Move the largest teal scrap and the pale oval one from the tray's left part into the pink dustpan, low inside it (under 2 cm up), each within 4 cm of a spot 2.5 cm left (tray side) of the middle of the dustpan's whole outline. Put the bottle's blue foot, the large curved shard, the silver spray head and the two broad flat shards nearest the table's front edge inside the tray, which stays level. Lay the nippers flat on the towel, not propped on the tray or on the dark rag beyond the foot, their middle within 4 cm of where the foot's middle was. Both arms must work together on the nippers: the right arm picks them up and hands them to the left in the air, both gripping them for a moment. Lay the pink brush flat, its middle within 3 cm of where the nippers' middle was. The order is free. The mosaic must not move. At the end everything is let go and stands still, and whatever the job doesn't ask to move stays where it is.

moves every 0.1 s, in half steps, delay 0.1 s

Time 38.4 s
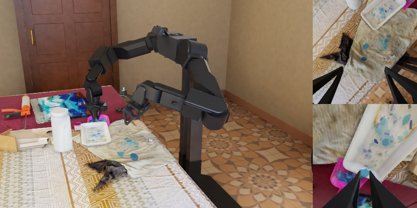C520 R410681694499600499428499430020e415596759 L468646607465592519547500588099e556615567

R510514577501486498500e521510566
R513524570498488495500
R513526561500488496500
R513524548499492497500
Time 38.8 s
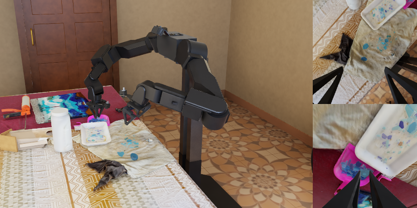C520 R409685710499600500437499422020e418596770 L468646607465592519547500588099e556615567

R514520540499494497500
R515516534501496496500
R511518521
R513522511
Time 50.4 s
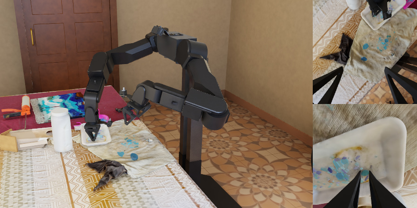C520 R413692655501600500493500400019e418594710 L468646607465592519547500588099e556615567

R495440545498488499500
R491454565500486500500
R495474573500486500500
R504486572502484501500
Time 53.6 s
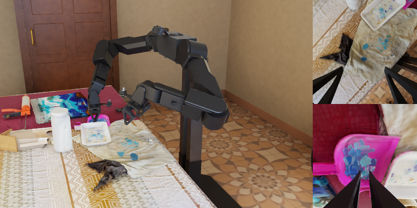C520 R404692715499600499532500405024e415589765 L468646608465592519547500588099e556615567

R502512505501504498508
R500510511
R500510511
R501508509
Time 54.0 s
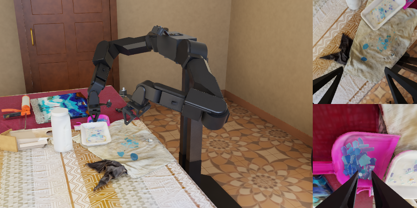C520 R404693715500600499531499405031e415591766 L468646608465592519547500588099e556615567

R500504504
hold
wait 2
R504470506 L500476500
R506440511 L500454500
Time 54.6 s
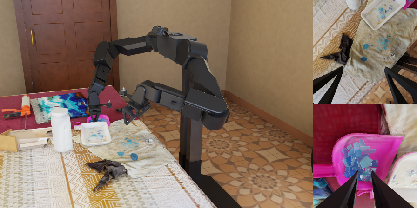C520 R404694717500600501529501404031e415589767 L469646608467592520547498588099e556614567

R520426521502492490540 L495472496496494499460e482460480
R531428525505484481540 L494504493494486493460e479464481
R529452529508484484529 L505526498492492486469
R534466539508486484510e511476532 L502534507498492488489
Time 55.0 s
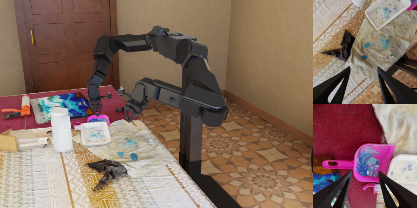C520 R408682723511599506533502406071e416582772 L469645606470594514540499592054e553610564

R541470548510484480500e514484540 L496544505498486488500e475502499
R540476541505490481500 L495546513502488490500e472496495
R540482540507488481500 L495546502498488488500
R541478548510484480500 L496550494496484488500
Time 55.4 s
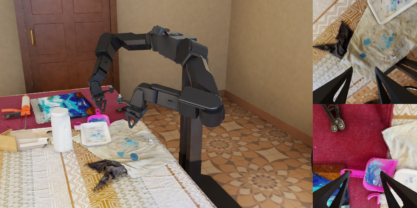C520 R415679734525596515540503409073e419580779 L469653606476597509530499595053e549611564

R534480544508488484500e516498536 L494548504501486487500
R535486548509488482500e521508540 L496552509501486486500e464504499
R551496546506488474500 L496558505499484487500e460498497
R545498544508488480500 L496544499496488488500
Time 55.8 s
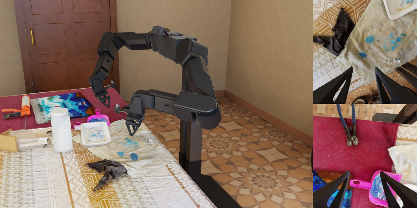C520 R420677743535591522547504412073e421579784 L469663606483598507520497598053e546613565

R543502549510488480500 L494546498496486488500
R543502554511486478500e514514525 L493554508499484487500e458516507
R537504549511490483500e516516526 L494550510501486487500e458506503
R541516542508494480500 L494542500496490488500
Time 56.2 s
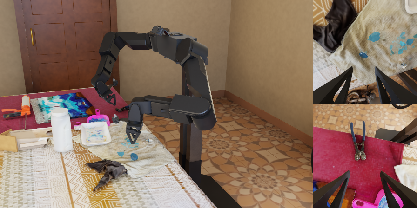C520 R428678754545583533555503417073e423580787 L470672606492600503508498600053e540615566

R530518538507488481500 L490542503497488490500
R523520541510490485500 L493542508499488491500
R521516534510494487500 L495534507501490492500e465496501
R512520520507496494500e502522501 L498528506500496494500e467486496
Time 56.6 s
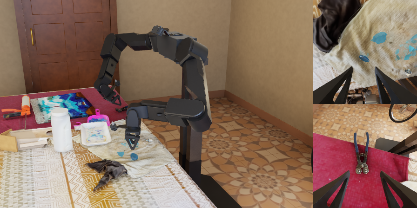C520 R434681761553575539560500420073e424584789 L469680606498600501499499600053e535618567

R505522509503496497500e503524499 L493516495
R506520500 L493514495
R498514499501498498500 L497516497
R497512497 L498516499e480488496
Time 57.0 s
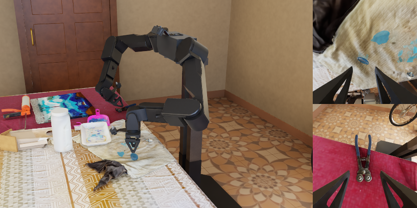C520 R436685765555572542560500420073e425588789 L469683606499600500499500600053e532616566

R501514496501496496500 L499518504501498498500e477486498
R501514492 L495510496
R502516490 L495508491
R503510488 L496506494
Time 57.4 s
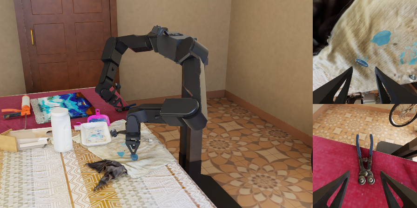C520 R436688766556571543560501420073e425589789 L469686606500600501498499600053e530615566

R503504488 L496504499e487494499
R499502487
R499502487 L495498496
R500500489 L495498496
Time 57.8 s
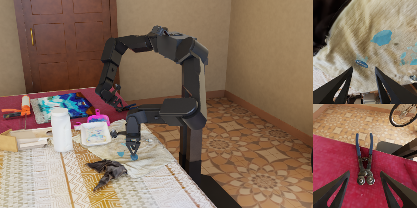C520 R436688765556571543561500421073e425590788 L469687607500600501498499600053e529615566

R500498496 L495498496
L495498496
L496498499
hold
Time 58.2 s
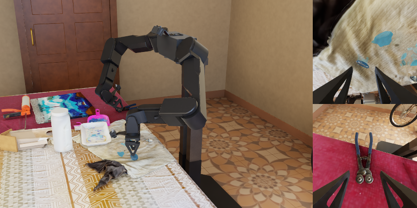C520 R436688765556571543561500421073e424590787 L468687606500600500498500600053e529614566

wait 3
L501500496
L503502493
L503510493
L505516493
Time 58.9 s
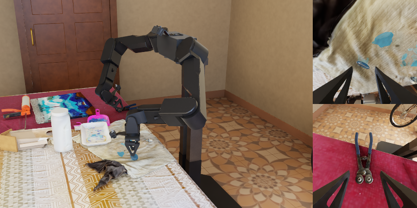C520 R436688765556571543562500421073e424590787 L468687606499600501498499600053e529614566

L508514497e492494499
L508516501e489494500
L503512497
L500510494
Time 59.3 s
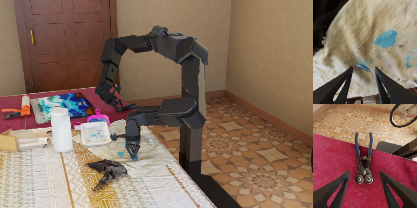C520 R436688765556571543562500421073e424590787 L468690605500600501498499600053e528614566

L503514499
L504516501
L506520507
L505514510501502498495
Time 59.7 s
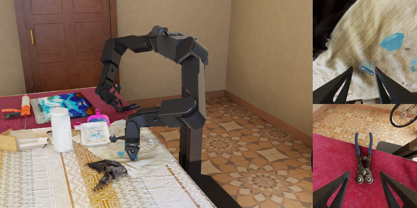C520 R436688765556571543562500421073e424590787 L468692603499600499497501600053e527614566

L506510513501502496495
L506506513501502498495
L505506510503502499495
L504504512503502499495
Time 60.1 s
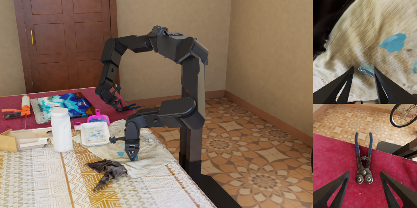C520 R436688765556571543562500421073e424590787 L468693604499600499497501600046e527615566

L505504509501500498495
L505504510503500499495
L505504509503502499495
L503502503500500500495
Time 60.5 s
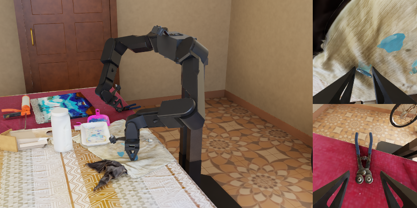C520 R436688765556571543562500421073e424590787 L468693605500600500498500600038e527615566

L500498500500500500495
L501498503500500500495
L501498503500500500495
L501498503500500500495
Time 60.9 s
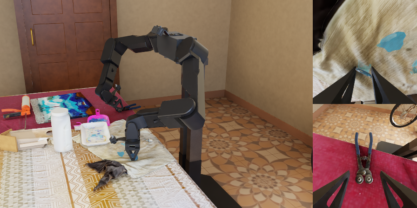C520 R436688765556571543562500421073e424590787 L468693605500600500498500600036e527615566

L501498503500500500507
hold
hold
hold
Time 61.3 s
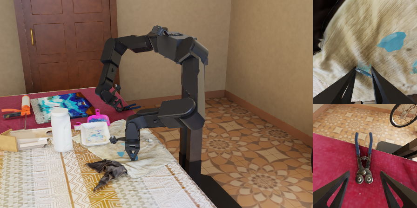C520 R436688765556571543562500421073e424590787 L468693605500600500497500600036e527615566

L500482500
L499466502
L476444523
L450426539
L424432552500504511500
